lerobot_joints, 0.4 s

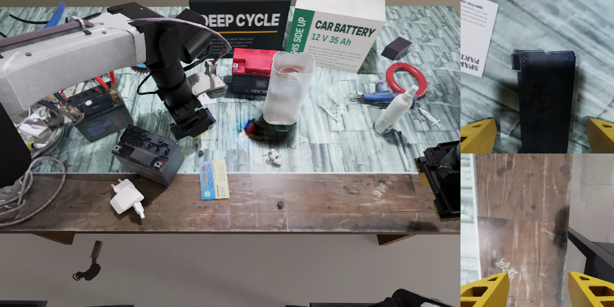R joints -18 76 51 -60 14 69, 200 -434 95, 0 -25 -97, -100 -4 1, 43. L joints -37 146 130 -67 4 20, 408 5 24, 6 -13 -99, -85 -53 1, 68. Camera 45 -92 511, 49 1 -87, 1 -100 -1
{"right_j1.pos": -17.9, "right_j2.pos": 76.0, "right_j3.pos": 50.6, "right_j4.pos": -60.3, "right_j5.pos": 14.1, "right_j6.pos": 69.2, "right_grip.pos": 46, "left_j1.pos": -37.3, "left_j2.pos": 145.6, "left_j3.pos": 129.9, "left_j4.pos": -66.9, "left_j5.pos": 4.2, "left_j6.pos": 20.2, "left_grip.pos": 72}

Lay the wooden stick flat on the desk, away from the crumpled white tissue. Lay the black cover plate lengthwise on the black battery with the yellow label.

{"right_j1.pos": -17.9, "right_j2.pos": 76.0, "right_j3.pos": 50.6, "right_j4.pos": -60.3, "right_j5.pos": 14.1, "right_j6.pos": 69.2, "right_grip.pos": 47, "left_j1.pos": -37.6, "left_j2.pos": 145.2, "left_j3.pos": 126.2, "left_j4.pos": -63.8, "left_j5.pos": 4.2, "left_j6.pos": 20.7, "left_grip.pos": 72}
